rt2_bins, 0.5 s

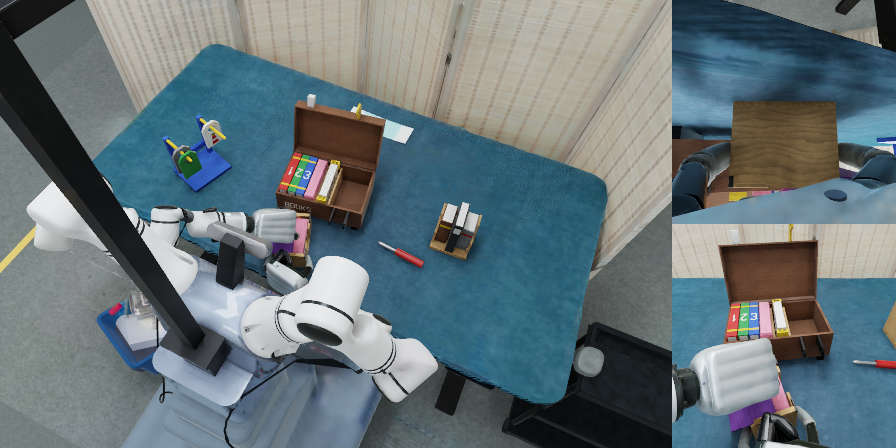R 247 4 43, 81 30 -50, -35 94 -1, 78, tips -5 78 139, -13 143 153, -15 87 76, -34 78 72, -51 80 66. L 292 55 73, 32 14 -94, 35 -94 -2, 17, tips 1 95 119, 21 114 147, 21 87 84, 37 78 73, 54 80 67. Camera -237 -341 1155, 48 22 -85, 42 -91 1

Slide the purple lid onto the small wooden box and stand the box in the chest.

0 128 128 129 128 128 128 181 128 128 128 128 128 128 128 128 128 128 128 128 128 128 128 131 119 129 126 127 128 255 128 128 128 128 128 128 128 128 128 128 128 128 128 128 128
